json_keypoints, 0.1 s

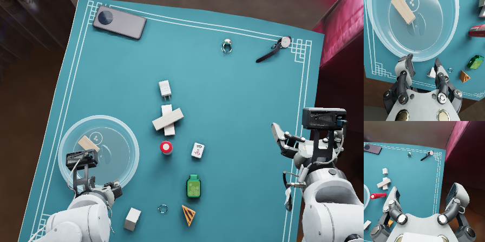R 454 -248 265, 79 12 -61, 14 -99 0, 121. L 242 183 94, 29 8 -95, 36 -93 3, 50. Camera 305 -8 948, 16 3 -99, 17 -99 0
{"right": {"points": [359.6, -262.3, 337.4, 443.9, -178.7, 265.0, 464.2, -317.8, 264.6]}, "left": {"points": [208.2, 172.7, 208.8, 255.1, 150.3, 95.2, 229.8, 215.2, 93.3]}}

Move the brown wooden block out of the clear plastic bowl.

{"left": {"points": [231.2, 190.2, 210.6, 282.7, 175.0, 97.8, 245.3, 234.2, 94.4]}}
